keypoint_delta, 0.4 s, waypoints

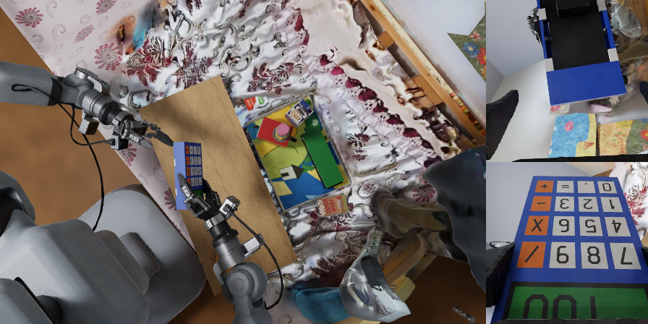R -149 993 16, -51 15 85, 35 94 5, 88. L -210 998 87, 84 -22 -50, 33 93 14, 99. Camera 1390, -1 100 5, 100 1 0

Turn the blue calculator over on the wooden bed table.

R500500500515538502486460499 L506510490499497493494488507
